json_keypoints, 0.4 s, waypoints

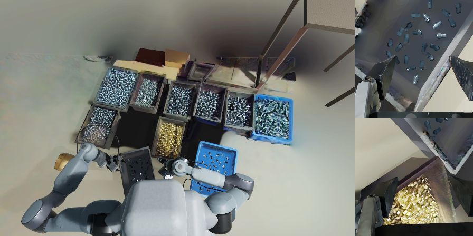R 301 39 214, 31 41 -86, 46 72 51, 66. L 276 309 220, -16 -44 -89, -72 67 -20, 66. Camera 65 -47 1516, 40 -3 -92, -4 -100 1
{"right": {"points": [264.6, -9.7, 316.8, 281.3, 8.0, 191.6, 321.4, 70.6, 235.6]}, "left": {"points": [294.8, 361.9, 326.2, 244.8, 338.2, 211.3, 306.8, 280.7, 228.5]}}

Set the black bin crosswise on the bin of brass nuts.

{"right": {"points": [254.5, 49.0, 305.6, 278.0, 43.5, 180.5, 288.2, 124.0, 208.3]}, "left": {"points": [269.9, 361.0, 309.7, 222.5, 362.3, 191.4, 261.0, 287.2, 206.2]}}
